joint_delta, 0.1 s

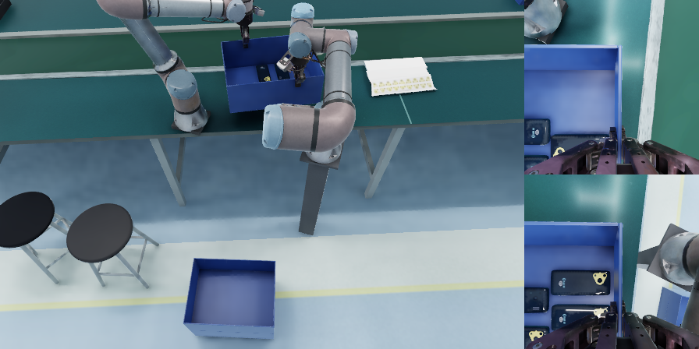R joints 100 -137 136 -88 -91 -105, 152 -144 203, -1 -1 -100, -90 -44 1, 6. L joints 44 -107 123 -105 -90 19, 338 148 205, -1 1 -100, 90 44 -1, 6. Camera -937 -357 1144, 54 19 -82, 30 -95 -2

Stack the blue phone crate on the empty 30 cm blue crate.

R597487411598500636494 L482441444609502520494
